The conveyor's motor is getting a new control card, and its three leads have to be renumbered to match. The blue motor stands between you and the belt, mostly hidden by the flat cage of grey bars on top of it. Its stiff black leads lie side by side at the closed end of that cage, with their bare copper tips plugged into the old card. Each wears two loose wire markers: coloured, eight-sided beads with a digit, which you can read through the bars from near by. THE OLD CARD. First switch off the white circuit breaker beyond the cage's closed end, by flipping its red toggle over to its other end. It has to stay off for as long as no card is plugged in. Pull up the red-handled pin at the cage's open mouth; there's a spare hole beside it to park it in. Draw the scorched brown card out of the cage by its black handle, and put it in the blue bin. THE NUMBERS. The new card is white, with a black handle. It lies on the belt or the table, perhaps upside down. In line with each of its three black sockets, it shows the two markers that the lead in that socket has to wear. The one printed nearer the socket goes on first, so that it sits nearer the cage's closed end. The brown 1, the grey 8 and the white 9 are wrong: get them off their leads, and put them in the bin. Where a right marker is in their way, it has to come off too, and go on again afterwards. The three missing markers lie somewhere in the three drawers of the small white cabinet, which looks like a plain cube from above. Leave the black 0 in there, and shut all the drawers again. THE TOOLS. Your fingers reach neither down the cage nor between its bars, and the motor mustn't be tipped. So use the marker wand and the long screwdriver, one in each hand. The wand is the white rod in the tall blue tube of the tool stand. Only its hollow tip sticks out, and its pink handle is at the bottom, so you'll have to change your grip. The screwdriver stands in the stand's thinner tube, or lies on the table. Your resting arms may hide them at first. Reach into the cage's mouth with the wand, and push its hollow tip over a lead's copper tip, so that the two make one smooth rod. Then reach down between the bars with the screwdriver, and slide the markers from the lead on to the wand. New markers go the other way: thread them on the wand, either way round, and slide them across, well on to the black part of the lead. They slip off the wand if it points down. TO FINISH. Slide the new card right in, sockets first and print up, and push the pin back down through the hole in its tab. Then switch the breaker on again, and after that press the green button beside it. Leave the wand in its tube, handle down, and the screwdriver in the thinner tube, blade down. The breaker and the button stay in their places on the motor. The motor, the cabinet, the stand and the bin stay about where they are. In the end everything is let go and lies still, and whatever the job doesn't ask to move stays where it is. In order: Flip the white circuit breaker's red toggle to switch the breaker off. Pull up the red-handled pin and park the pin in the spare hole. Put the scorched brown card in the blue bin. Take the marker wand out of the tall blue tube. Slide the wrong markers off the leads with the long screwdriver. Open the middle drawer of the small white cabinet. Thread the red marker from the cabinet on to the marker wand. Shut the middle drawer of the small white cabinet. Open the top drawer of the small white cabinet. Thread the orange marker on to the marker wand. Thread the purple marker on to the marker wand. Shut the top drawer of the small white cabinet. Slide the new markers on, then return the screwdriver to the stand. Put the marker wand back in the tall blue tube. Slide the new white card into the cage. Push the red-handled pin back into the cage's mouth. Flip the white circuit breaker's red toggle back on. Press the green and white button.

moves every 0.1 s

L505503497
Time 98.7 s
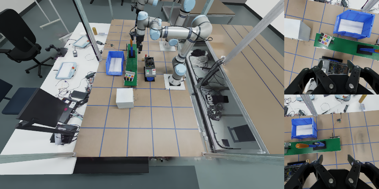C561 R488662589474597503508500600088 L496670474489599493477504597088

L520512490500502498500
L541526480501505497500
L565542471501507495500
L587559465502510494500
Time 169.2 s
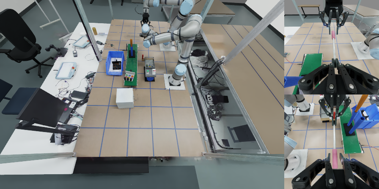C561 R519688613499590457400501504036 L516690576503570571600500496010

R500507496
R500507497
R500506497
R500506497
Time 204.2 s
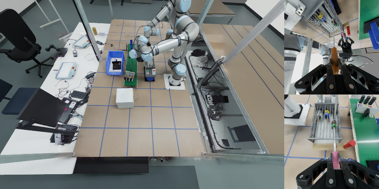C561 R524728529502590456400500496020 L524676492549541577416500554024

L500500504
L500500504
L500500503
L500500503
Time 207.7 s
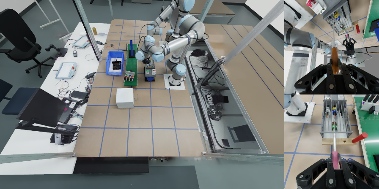C561 R534728536501590456400500496020 L539669478548542577416499554024

R508500499 L509500491
R508500499 L508500492
R507500500 L508500493
R507500500 L508500493
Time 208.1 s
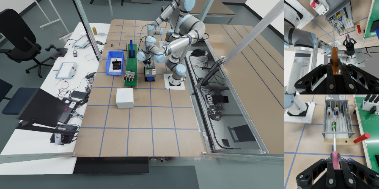C561 R536728536501590456400500496020 L541669476548542577416499554024

R507500500 L507500493
R506500500 L507500494
R505500500 L506500495
R505500500 L504500496
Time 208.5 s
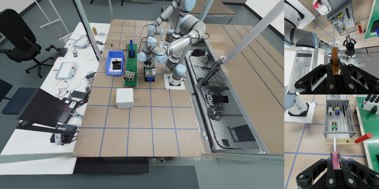C561 R537728536501590456400500496020 L543669475548542577416499554024

R505500500 L503500498
R506500499 L501500498
R506500499
R505500499
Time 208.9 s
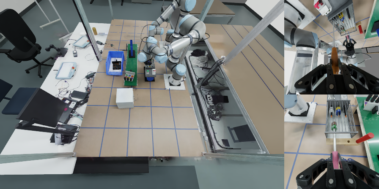C561 R539728536501590456400500496020 L543670475548542577416499554024

R505500500
R504500500
R504500500
R504500500
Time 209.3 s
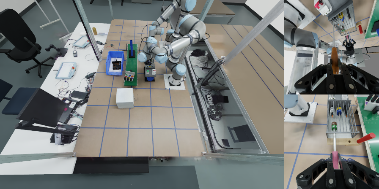C561 R539728536501590456400500496020 L543669475549542577416499554024

R504500500
R504500500
R504500499
R505500499
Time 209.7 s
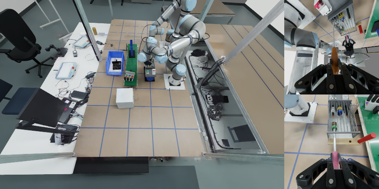C561 R540728536501590456400500496020 L543669474549541577416499554024

R505500499
R504500500
R503500500
R502500500
